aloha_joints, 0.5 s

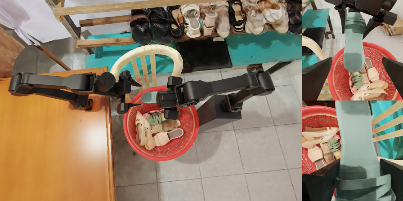R joints 9 94 82 -63 20 10, 2 -48 152, 29 29 -91, 96 -10 28, 61. L joints 0 52 40 -20 0 0, 0 87 198, 0 -85 -53, -100 0 0, 86. Camera -229 16 921, 27 2 -96, 1 -100 -1
[-0.002, 0.911, 0.703, -0.348, 0.004, -0.005, 1.00, 0.164, 1.643, 1.427, -1.102, 0.342, 0.176, 0.70]

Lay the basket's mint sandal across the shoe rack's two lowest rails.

[0.006, 0.835, 0.557, -0.242, 0.014, -0.006, 1.00, 0.164, 1.643, 1.427, -1.102, 0.342, 0.176, 0.24]
